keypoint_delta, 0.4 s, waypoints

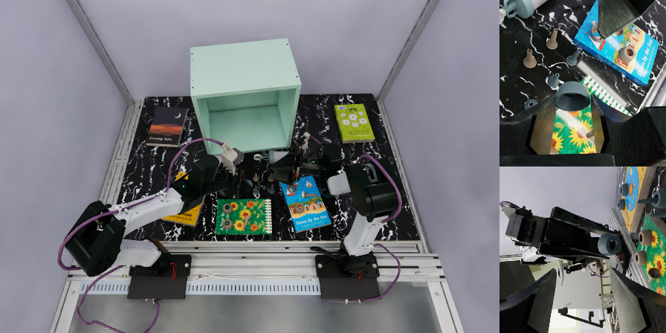R 60 790 447, -98 3 17, 2 100 -7, 57. L -33 828 414, 77 45 44, 61 -33 -72, 37. Camera 957, -2 86 51, 100 2 0

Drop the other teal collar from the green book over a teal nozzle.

R487491498503489504501499511 L496492525519446475556423473
